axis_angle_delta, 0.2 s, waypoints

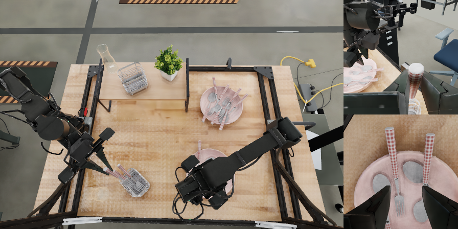R -224 -85 120, -5 3 -100, 78 63 -3, 33. L -205 210 313, -58 -72 -39, -78 63 1, 11. Camera -271 9 910, 38 3 -92, 2 -100 -2

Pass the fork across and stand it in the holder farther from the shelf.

right position: -2.0 -0.4 -2.0; rotation: -0.34 -0.52 0.78 5.9; gripper: 3.4
left position: -0.8 -1.1 -2.7; rotation: 0.76 -0.65 0.00 5.1; gripper: 0.0
